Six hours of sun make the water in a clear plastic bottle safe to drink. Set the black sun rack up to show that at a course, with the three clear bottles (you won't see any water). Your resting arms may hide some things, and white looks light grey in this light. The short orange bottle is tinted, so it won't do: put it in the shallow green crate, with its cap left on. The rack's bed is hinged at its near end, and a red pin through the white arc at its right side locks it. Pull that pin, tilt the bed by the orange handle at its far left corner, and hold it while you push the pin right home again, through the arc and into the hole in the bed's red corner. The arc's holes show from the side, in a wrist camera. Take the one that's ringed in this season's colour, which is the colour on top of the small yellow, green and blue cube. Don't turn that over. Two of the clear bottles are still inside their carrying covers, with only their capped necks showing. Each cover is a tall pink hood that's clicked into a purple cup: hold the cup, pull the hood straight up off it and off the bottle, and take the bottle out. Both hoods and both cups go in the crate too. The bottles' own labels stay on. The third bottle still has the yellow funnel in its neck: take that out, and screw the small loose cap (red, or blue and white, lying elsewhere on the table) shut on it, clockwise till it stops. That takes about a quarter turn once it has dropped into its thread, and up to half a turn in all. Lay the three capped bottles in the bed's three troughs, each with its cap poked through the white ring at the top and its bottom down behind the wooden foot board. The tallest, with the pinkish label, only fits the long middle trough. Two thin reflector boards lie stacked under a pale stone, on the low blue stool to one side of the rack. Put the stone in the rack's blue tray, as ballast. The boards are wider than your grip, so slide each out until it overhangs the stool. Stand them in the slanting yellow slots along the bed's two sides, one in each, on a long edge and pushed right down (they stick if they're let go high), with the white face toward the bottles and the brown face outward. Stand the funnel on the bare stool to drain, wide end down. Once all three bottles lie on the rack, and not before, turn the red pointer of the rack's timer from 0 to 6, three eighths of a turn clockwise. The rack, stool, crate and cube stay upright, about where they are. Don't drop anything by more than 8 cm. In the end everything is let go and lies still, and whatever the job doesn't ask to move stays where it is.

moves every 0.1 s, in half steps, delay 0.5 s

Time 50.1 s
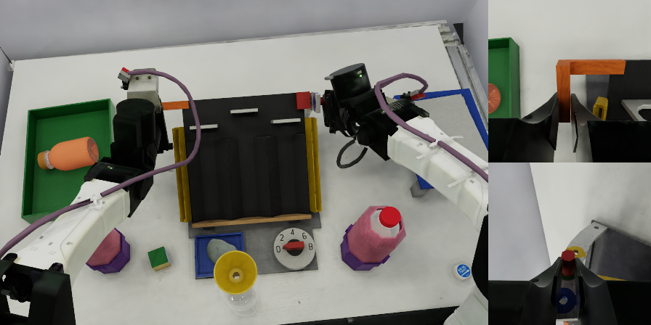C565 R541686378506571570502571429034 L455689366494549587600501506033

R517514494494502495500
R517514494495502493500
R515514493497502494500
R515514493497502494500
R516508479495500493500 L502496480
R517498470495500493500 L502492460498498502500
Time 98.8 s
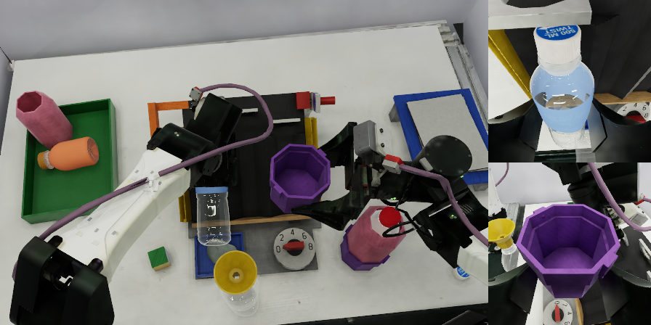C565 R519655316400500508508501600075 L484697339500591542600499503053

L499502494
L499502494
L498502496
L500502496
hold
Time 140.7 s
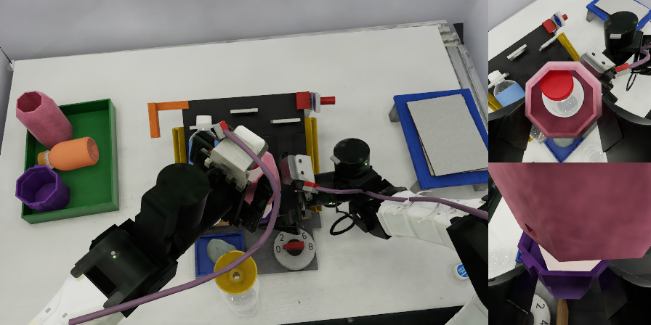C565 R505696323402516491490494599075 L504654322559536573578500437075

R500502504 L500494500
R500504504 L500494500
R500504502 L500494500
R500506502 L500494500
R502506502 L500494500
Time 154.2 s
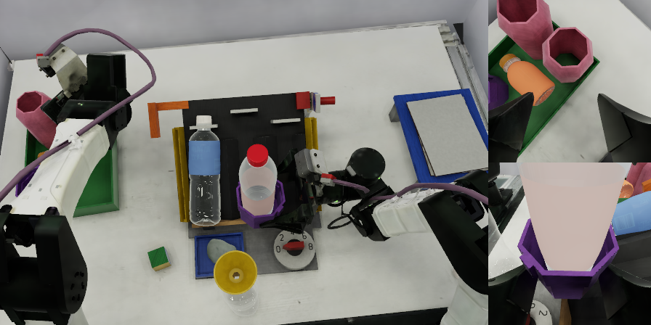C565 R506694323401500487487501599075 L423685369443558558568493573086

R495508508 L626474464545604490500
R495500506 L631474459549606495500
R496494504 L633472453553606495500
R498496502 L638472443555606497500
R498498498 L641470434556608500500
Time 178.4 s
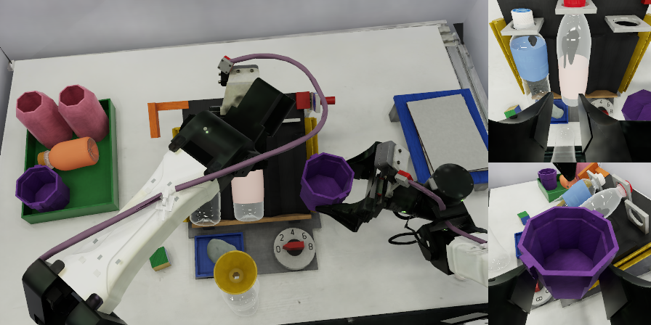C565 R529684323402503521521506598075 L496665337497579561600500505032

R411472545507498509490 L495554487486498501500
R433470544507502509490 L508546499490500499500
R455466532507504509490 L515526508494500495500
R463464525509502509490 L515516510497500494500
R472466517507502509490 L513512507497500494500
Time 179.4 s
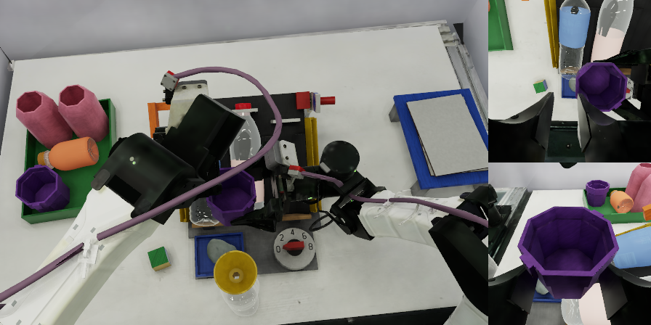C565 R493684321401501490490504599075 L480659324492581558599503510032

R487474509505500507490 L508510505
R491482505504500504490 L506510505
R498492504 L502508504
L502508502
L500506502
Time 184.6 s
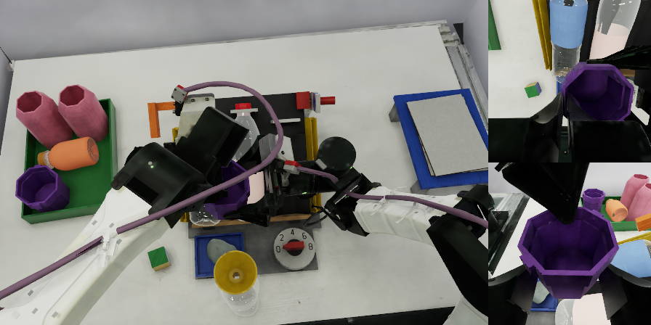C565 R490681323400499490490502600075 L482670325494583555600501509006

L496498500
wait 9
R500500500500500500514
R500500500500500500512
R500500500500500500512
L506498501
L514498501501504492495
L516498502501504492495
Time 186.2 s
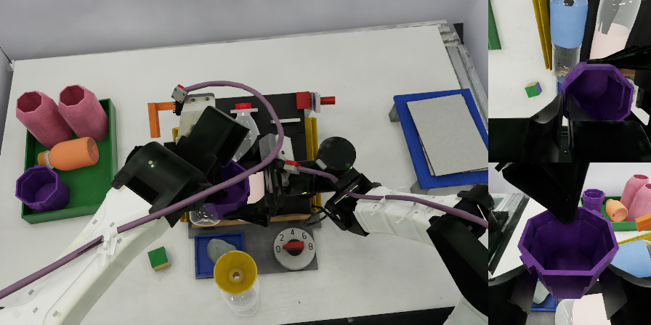C565 R490681323400499490490502600075 L482670325494583555600502509006

L516498502501504492495
L514498501501504492495
L514498501501504492495
R520500500 L512498501501502494495
R540500500502500500500 L508500501
R562502500 L504502500
R580500500
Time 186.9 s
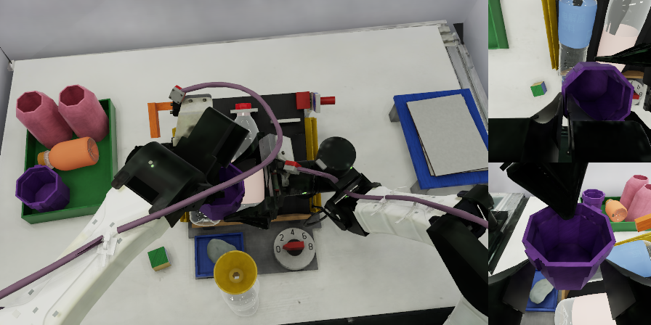C565 R490681323400499490490501600086 L480670325490583555599505510006

R571490497 L500488500
R555482491506496505500 L500474500
R537484488506494505500 L494458499
R528488485504494502500 L488452497498496502495
R519490486 L460462496494488503495
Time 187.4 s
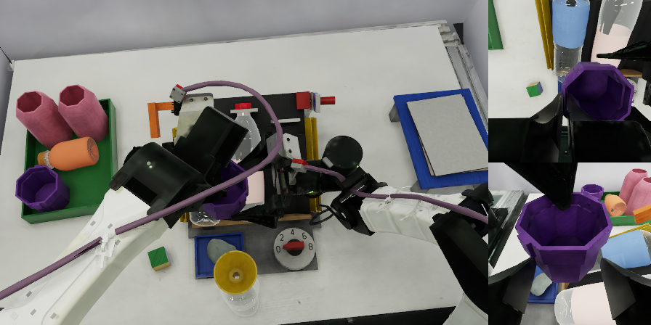C565 R495683324400500492492503600086 L482669325493583556600502509006

R514488485 L432476499489478505495
R512490485 L399504510487466507495
R511492487 L378522516487458507495
R511494489 L359542520489452507495
R511494489 L345554519491446507495
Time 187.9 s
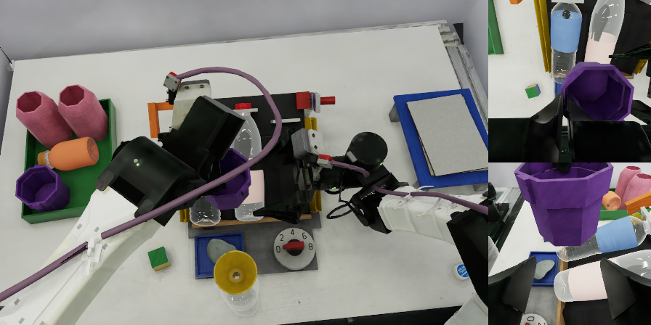C565 R503682326400500492492502600086 L482660326496580560600497510005

R509494491 L337564518493444505495
R505492494 L337562526498444504495
R500496498 L338572530500444504495
L342580531502446504495
L353590528502450504495
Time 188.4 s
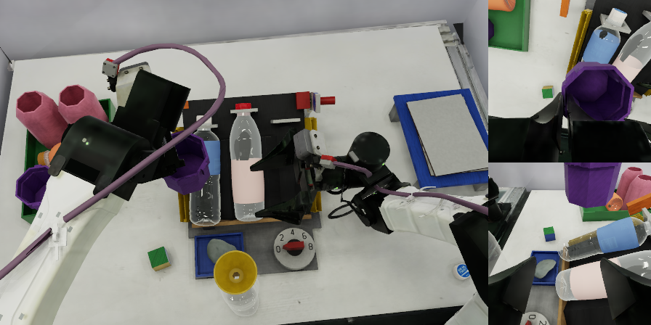C565 R504682325400500491491502600086 L459661330480582553593500537005

L359598524502454504495
L387596523502464504495
L409594521500472504495
L446578517500484504495
L466564515500490504495
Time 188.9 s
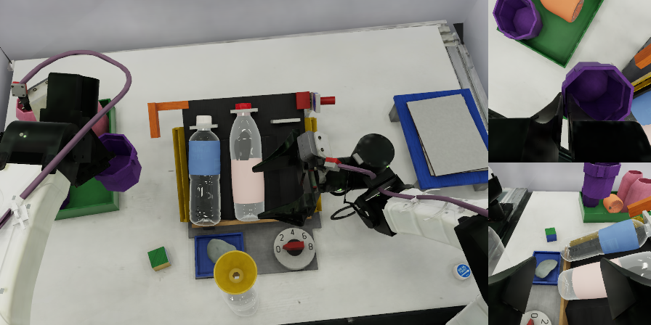C565 R505680324401499490490500600086 L427674334462583541573500568005

L479550508500494504495
L485542505
L488536501496496504495
L488530497494496503495
L490528495492498503495
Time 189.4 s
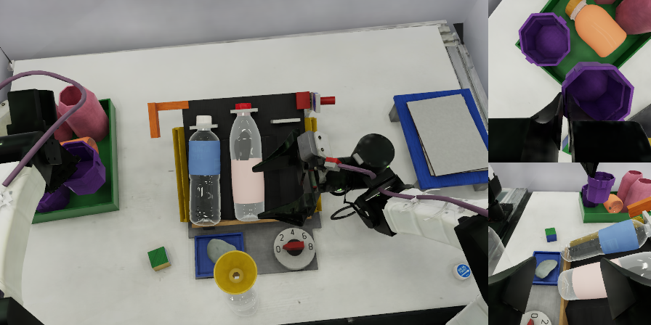C565 R505680324401499490490501600086 L411687336456582535561499580005

L491530491492498503495
L491530489490496503495
L491530489490496503495
L491524489490498503495
L491516491494498501495
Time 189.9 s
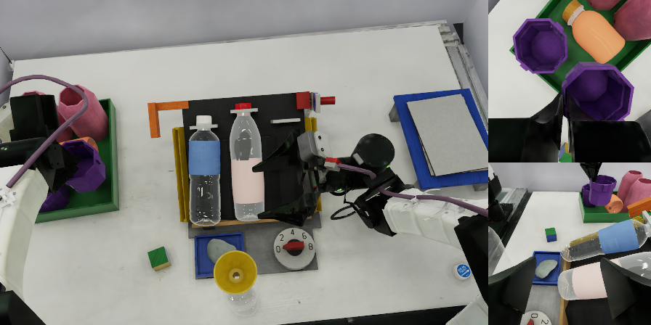C565 R505680324401499490490501600086 L411689338455581537560497580005

L493506493
L496500498
hold
hold
hold
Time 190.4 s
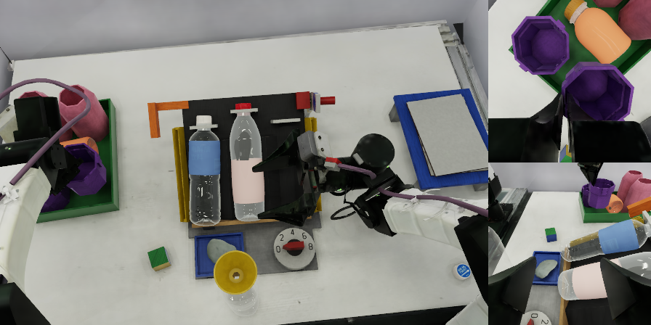C565 R505680324401499490490501600086 L410692337455582535560499580005

hold
L504504500
L504510500
L506512501
L506514503
L506514505502502498495
L504514504
L504516504
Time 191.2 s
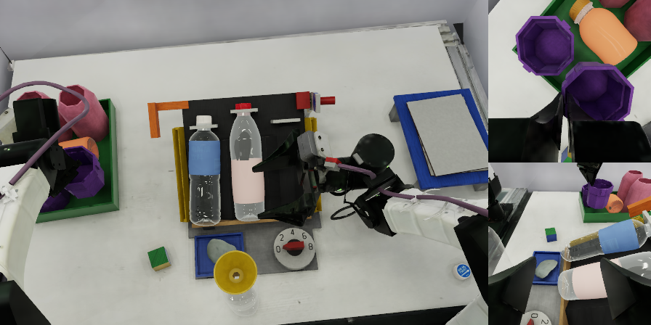C565 R505681324401499490490501600086 L409694336454582533559500581005

L506518505
L505516507
L506518505
L505518507
L506518505502502496495
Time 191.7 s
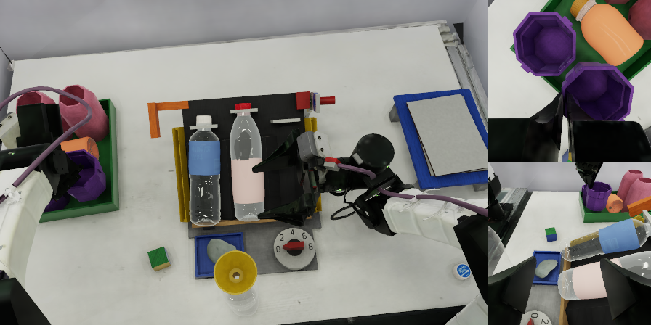C565 R505681324401499490490501600086 L409696336454582533559500581005

L506520505
L506520505
L505520507
L505520507
L505522507
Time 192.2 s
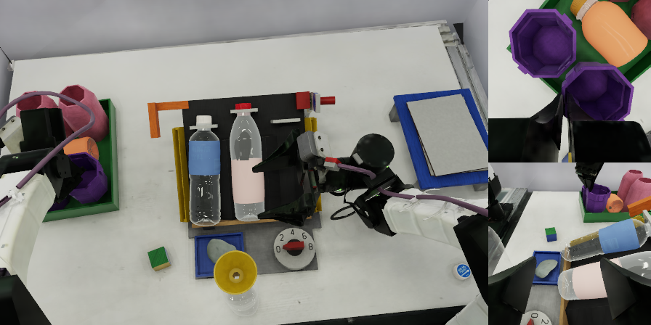C565 R505681324401499490490501600086 L409699336454582534559500581005

L506518505
L506518505
L506518505
L506516505
L506512505
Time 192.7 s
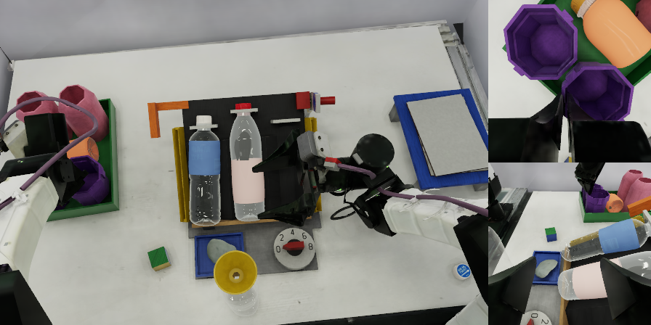C565 R505681324401499490490501600086 L409702336454582534559500581005

L506508505
L506504505
L506504505
L506504503
L506504503
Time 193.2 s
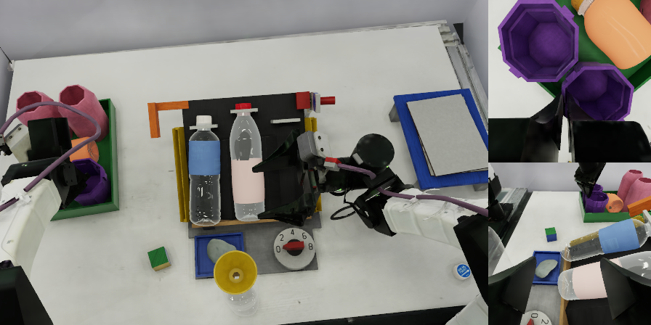C565 R505681324401499490490501600086 L409705335454582534559500581005

L506504503
L504504502
hold
hold
hold
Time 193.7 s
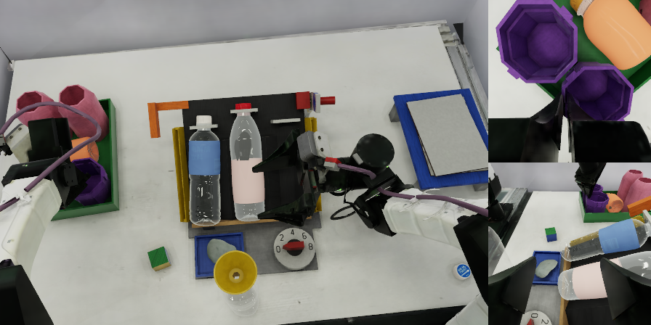C565 R505681324401499490490501600086 L410705336454582534559499581005

hold
hold
R511502509498506496500 L498498500502498500517
R520504518499512490500 L498498500502498500517
R537498532502520484500 L498498498502498500516
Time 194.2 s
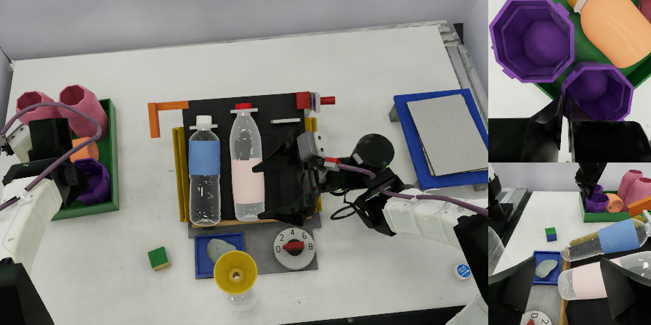C565 R505681324401499490490501600086 L410706336456583535560498580005

R552486541506526482500
R566478549510530477500
R571482551509534471500
R579494554508534465500 L500478502
R583498554508534459500 L500460502
R595504560511534451460 L500456502
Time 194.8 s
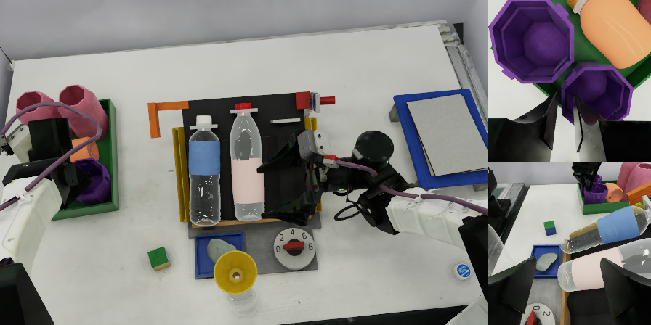C565 R509683327400505496496505600086 L410706336456583535560498580021

R602506562511534445460 L500450502
R620508570515532433460 L500454504
R633512577515530425460 L500460500
R648512587517524411460 L500466502
R659520594516518401472 L500470502
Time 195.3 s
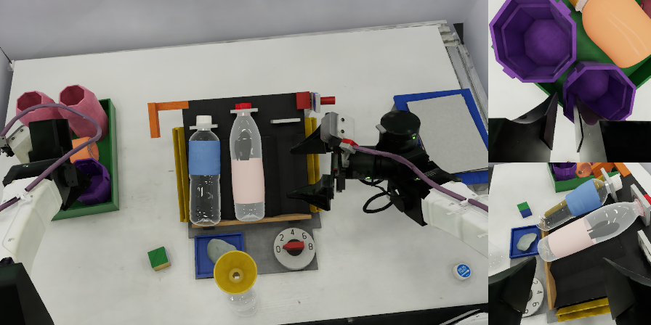C565 R523683337404524517517501598075 L410706336456583534560499580021

R667530597508510394494 L500468504
R674530592505504390500 L499468506
R676524588501496390500 L499468506
R675516584497492389500 L497472506
R671512579493488393500 L500482502
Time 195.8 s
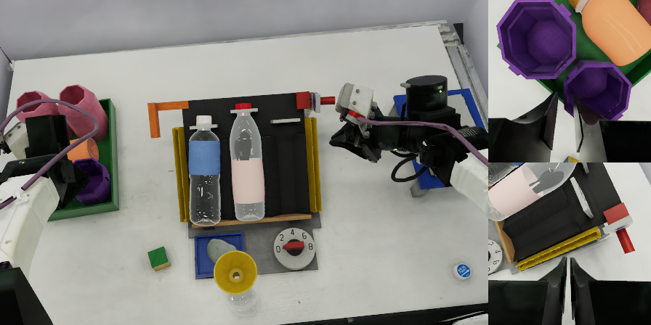C565 R542682353424553537532482593002 L410703335456583533560499580021

R667510575488486396500 L500496498
R655510562485488404500 L500504498
R644510552485488412500 L500506498
R621512540485490424500 L500504500
R605510537488492435500 L500504502
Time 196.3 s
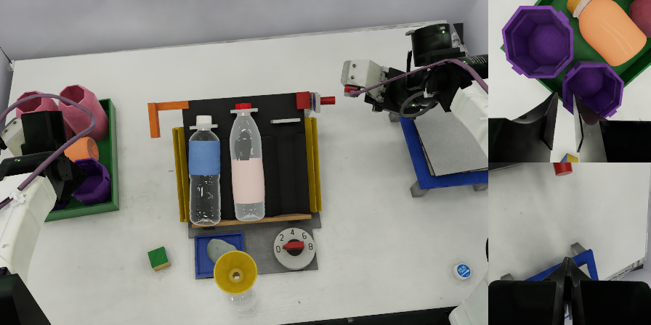C565 R571687374469586541517463591000 L410699336456582535560498580021

R580518526491494449500 L500504502
R560524520496496463500
R539522512500498476500
R525520511504498484500
R520524506503500488500
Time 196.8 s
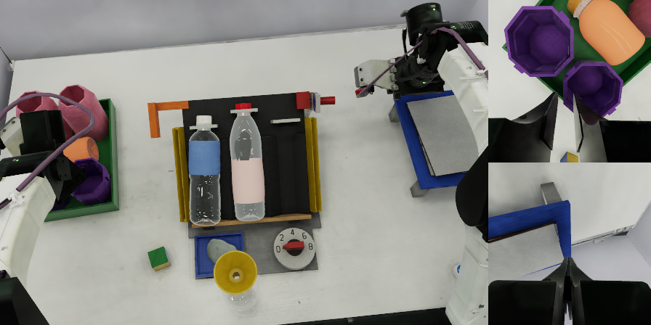C565 R596694389515594531491470595000 L410699336456582535559497581021

R515522508505500492500
R513514507507500493500
R514510505505500494500
R514504505505500494500
R514498505507500495500
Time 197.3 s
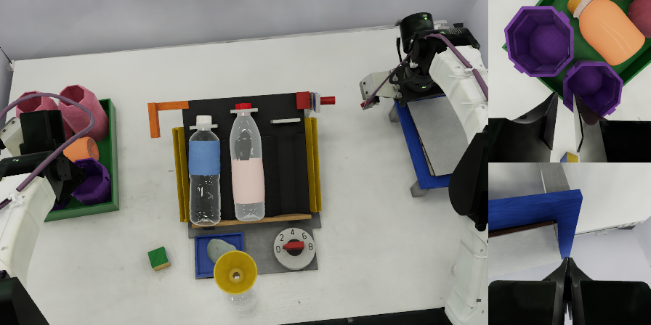C565 R601701390527592528484475596000 L410699336456582535559497581021

R512498503505502494500
R514494501505502494500
R512486503505502494500
R512488501504502496500
R512486501
